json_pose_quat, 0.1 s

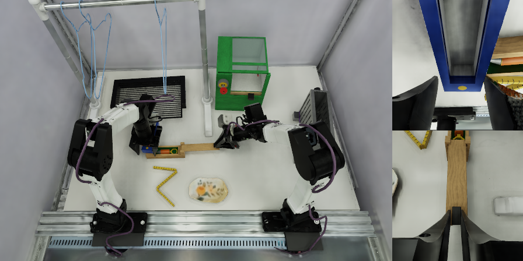R 288 -57 71, -4 93 -37, 100 4 -2, 12. L 274 230 41, -4 2 -100, -10 -99 -2, 65. Camera -174 -13 980, 50 4 -87, 0 -100 -4
{"right": {"position": [0.288, -0.057, 0.071], "rotation": [0.409, -0.577, -0.593, -0.385], "gripper": 0.012}, "left": {"position": [0.274, 0.230, 0.041], "rotation": [0.009, -0.998, 0.052, 0.018], "gripper": 0.065}}

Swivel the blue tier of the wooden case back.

{"right": {"gripper": 0.000}, "left": {"position": [0.274, 0.228, 0.042], "rotation": [0.009, -0.998, 0.056, 0.013], "gripper": 0.064}}
